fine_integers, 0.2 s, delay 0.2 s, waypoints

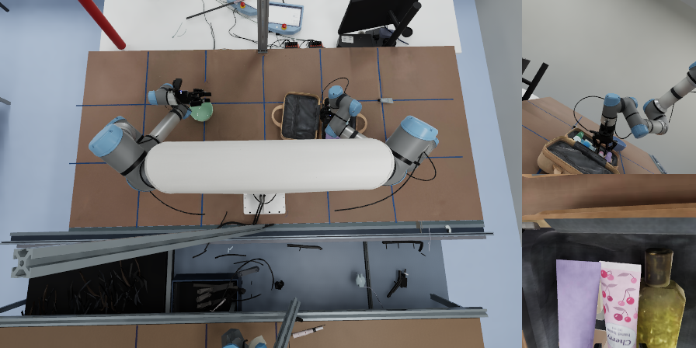R 385 -480 56, -30 -31 -90, 95 -16 -26, 35. L 499 298 296, -1 -100 0, -87 1 50, 57. Camera -175 29 1620, 18 0 -98, -3 -100 0
38513,-47982,5614,22637,20137,-6838,3461,49903,29839,29650,14057,-8226,8097,5662

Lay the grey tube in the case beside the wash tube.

42445,-53128,11157,27126,13813,-6442,3501,49898,29830,29650,14154,-8305,8081,5659
